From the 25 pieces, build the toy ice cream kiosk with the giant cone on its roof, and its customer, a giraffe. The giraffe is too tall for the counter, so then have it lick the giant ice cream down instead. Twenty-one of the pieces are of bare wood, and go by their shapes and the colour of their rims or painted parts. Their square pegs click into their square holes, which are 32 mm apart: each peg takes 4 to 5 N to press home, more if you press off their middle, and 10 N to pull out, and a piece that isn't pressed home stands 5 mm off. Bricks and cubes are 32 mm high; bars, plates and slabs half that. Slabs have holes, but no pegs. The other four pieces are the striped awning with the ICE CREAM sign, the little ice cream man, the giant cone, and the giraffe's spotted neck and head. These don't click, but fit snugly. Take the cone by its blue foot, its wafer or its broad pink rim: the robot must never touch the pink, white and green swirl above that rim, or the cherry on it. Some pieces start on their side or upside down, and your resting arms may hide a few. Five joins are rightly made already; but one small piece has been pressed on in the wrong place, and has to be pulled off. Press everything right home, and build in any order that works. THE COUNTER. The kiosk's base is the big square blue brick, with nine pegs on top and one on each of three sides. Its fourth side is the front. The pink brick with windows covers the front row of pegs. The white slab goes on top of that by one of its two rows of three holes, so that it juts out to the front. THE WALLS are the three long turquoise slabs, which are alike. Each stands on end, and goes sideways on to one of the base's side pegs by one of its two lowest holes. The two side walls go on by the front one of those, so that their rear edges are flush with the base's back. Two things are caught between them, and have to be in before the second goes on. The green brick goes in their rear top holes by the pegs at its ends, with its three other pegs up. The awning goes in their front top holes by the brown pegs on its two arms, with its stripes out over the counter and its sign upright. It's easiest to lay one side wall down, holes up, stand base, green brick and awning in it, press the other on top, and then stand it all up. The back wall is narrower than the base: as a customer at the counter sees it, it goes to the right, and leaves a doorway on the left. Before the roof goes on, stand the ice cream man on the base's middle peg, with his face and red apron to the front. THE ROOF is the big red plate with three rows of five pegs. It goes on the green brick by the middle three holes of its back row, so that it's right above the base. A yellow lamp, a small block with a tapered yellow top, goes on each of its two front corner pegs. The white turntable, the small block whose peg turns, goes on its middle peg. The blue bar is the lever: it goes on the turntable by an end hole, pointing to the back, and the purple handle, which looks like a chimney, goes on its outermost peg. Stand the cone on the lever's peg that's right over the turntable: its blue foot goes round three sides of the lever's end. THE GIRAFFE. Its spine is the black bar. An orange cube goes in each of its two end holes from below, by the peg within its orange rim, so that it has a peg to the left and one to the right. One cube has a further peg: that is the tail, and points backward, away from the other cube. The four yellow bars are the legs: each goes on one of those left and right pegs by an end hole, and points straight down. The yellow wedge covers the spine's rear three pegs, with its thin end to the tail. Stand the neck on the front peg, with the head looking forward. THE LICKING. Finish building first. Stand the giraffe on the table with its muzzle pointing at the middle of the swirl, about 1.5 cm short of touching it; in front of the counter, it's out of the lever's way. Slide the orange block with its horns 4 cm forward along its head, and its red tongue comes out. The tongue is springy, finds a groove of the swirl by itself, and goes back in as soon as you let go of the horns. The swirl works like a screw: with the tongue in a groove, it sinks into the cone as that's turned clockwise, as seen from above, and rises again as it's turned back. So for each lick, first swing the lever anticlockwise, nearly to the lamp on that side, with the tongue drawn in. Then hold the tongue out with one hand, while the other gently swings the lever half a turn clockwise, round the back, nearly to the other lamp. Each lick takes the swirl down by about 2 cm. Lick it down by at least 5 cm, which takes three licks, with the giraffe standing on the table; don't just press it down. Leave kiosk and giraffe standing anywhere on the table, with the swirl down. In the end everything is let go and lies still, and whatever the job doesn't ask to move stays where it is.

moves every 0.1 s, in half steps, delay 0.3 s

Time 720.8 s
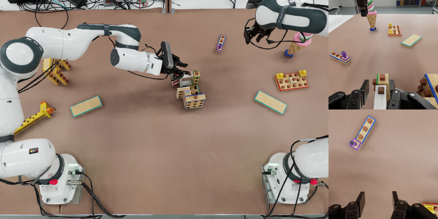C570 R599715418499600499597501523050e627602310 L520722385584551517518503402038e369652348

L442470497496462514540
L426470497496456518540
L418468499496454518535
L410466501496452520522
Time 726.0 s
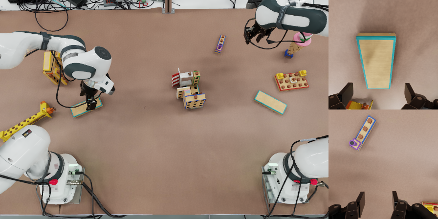C570 R599715418499600499597501523050e627602310 L388749348452584474545498411088e336621320

L511508532510504490500
L511510534510504490500
L511512536512506490500
L513510540512506492500
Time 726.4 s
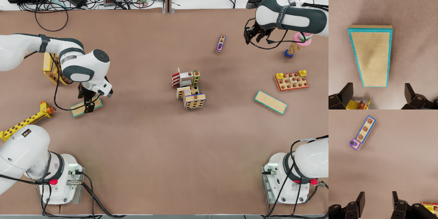C570 R599715418499600499597501523050e627602310 L386751346452583473546497411088e336621319

L515508542512506492500
L517506546512506492500
L517504548512506492500
L519504550512506492500
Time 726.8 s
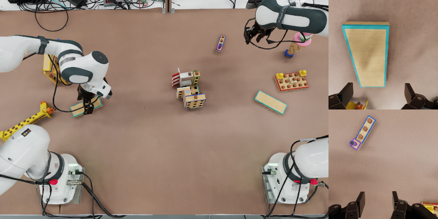C570 R599715418499600499597501523050e627602310 L385751344452583472546496411088e335620319

L519504550512506492500
L519504550512506492500
L519504550512506492500
L519504550512506492500
L515502544510504494500
L511498534508504496500
L508498522
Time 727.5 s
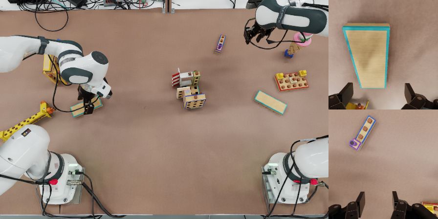C570 R599715418499600499597501523050e627602310 L386752346454585474545498411088e335620319

L508498514
L508500510
L508500508
L508500508
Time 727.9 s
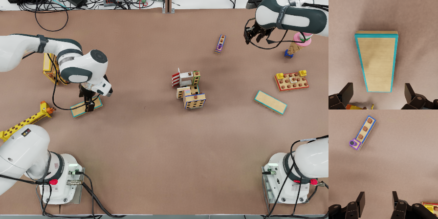C570 R599715418499600499597501523050e627602310 L387752349454586477544500410088e336619318

L508500508
L508500508
L508500508
L506500508
L506500506
L504500504
hold
